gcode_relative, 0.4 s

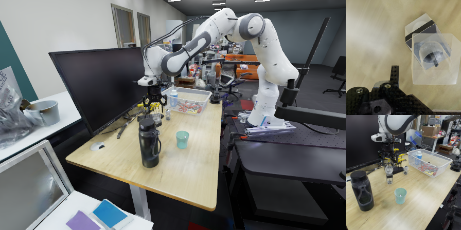R 667 202 164, -1 5 -100, -95 -31 0, 72. Camera 452 903 531, 14 -87 -47, -99 -16 0

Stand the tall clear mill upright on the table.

G91 G1 X-0.3 Y0.4 Z-21.7 A0.1 B0.3 C0.2 S72.2
